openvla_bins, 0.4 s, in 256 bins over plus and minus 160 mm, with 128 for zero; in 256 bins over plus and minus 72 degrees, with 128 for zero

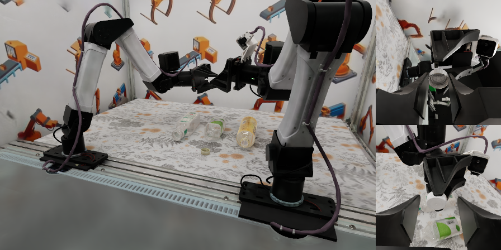R 104 -154 795, -77 -32 55, 63 -41 66, 62. L 94 -150 812, 93 4 -38, -13 -90 -41, 31. Camera 358, 0 -94 -34

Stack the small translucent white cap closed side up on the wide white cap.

128 129 128 128 128 128 149 128 128 128 128 128 128 68
